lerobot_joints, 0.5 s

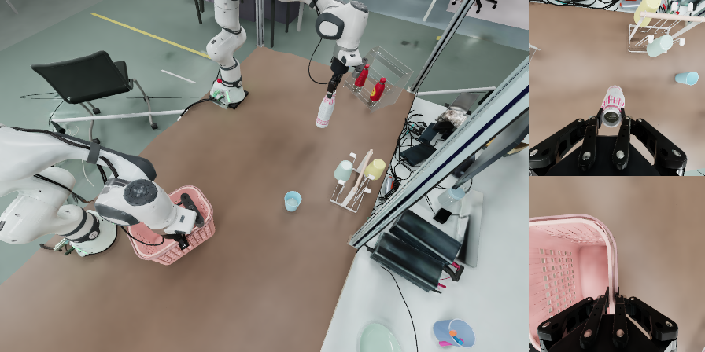R joints 17 -14 3 -144 1 131 -47, 412 -377 221, 1 0 -100, 92 -38 1, 14. L joints -4 9 3 -104 -8 113 2, 602 491 312, 0 -12 -99, 1 -99 12, 38. Camera 785 -458 1060, -26 46 -85, 87 50 0
{"right_j1.pos": 17.0, "right_j2.pos": -13.7, "right_j3.pos": 3.0, "right_j4.pos": -144.2, "right_j5.pos": 0.8, "right_j6.pos": 130.7, "right_j7.pos": -47.3, "right_grip.pos": 16, "left_j1.pos": -4.3, "left_j2.pos": 8.7, "left_j3.pos": 3.0, "left_j4.pos": -104.2, "left_j5.pos": -7.7, "left_j6.pos": 112.9, "left_j7.pos": 2.0, "left_grip.pos": 44}

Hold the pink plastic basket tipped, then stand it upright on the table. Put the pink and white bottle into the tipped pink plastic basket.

{"right_j1.pos": 16.8, "right_j2.pos": -14.2, "right_j3.pos": 13.3, "right_j4.pos": -141.7, "right_j5.pos": -4.8, "right_j6.pos": 129.3, "right_j7.pos": -12.7, "right_grip.pos": 0, "left_j1.pos": -7.0, "left_j2.pos": -1.7, "left_j3.pos": -0.2, "left_j4.pos": -114.2, "left_j5.pos": -17.0, "left_j6.pos": 113.7, "left_j7.pos": -0.3, "left_grip.pos": 0}
